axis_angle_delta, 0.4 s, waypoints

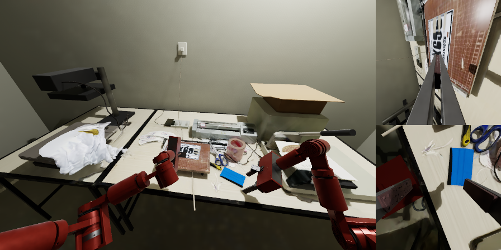R 479 -283 100, 21 37 -90, 87 -50 0, 94. L 635 50 146, 76 -14 -64, -63 12 -77, 0. Base. Camera 107 1 659, 85 0 -53, 0 -100 0

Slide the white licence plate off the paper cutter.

right position: 0.0 0.0 0.0; rotation: -0.69 0.72 0.05 0.1
left position: 0.0 0.0 0.0
base: 1.9 -0.5 0.5
